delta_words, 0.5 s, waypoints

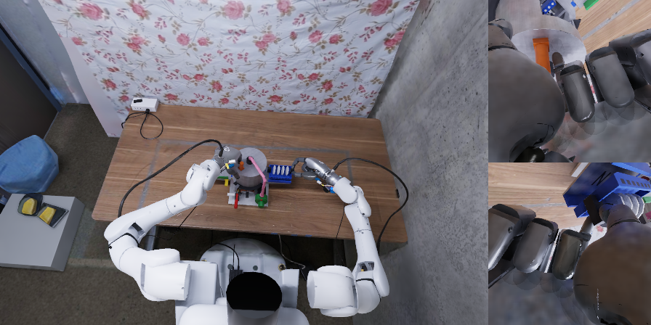R 248 1117 625, -70 71 4, -5 0 -100, 10, tips -53 -154 226, -53 -171 227, -21 -142 134, -1 -145 130, 17 -145 120. L -7 1041 582, 0 100 0, 7 0 100, 57, tips -84 134 217, -83 205 217, -35 150 115, -15 151 116, 7 157 113. Camera 1264, 2 86 51, 100 -2 0

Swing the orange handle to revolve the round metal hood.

R down 12 away 1 tipaway 0 close 10i500500500m500500500r500500500 L right 0 ccw 1 tipleft 1 open 3t500501500i501498500
